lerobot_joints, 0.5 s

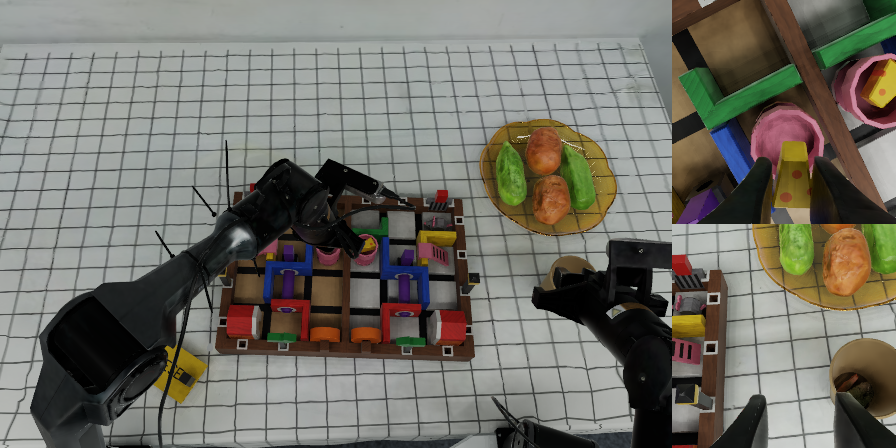R joints -18 41 -43 11 55 -16, 204 -323 240, 67 -7 -74, -10 -99 0, 27. L joints -42 113 -93 -3 60 -10, 323 -12 116, 15 -17 -97, -52 -85 6, 15. Camera 0 -2 866, 42 -3 -91, -4 -100 2
{"right_j1.pos": -18.2, "right_j2.pos": 41.4, "right_j3.pos": -42.7, "right_j4.pos": 11.4, "right_j5.pos": 54.9, "right_j6.pos": -15.5, "right_grip.pos": 26, "left_j1.pos": -41.5, "left_j2.pos": 112.8, "left_j3.pos": -93.3, "left_j4.pos": -2.7, "left_j5.pos": 60.3, "left_j6.pos": -10.2, "left_grip.pos": 15}

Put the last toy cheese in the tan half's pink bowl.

{"right_j1.pos": -18.2, "right_j2.pos": 41.4, "right_j3.pos": -42.7, "right_j4.pos": 11.4, "right_j5.pos": 54.9, "right_j6.pos": -15.5, "right_grip.pos": 27, "left_j1.pos": -41.8, "left_j2.pos": 112.9, "left_j3.pos": -93.4, "left_j4.pos": -2.4, "left_j5.pos": 59.9, "left_j6.pos": -9.5, "left_grip.pos": 0}
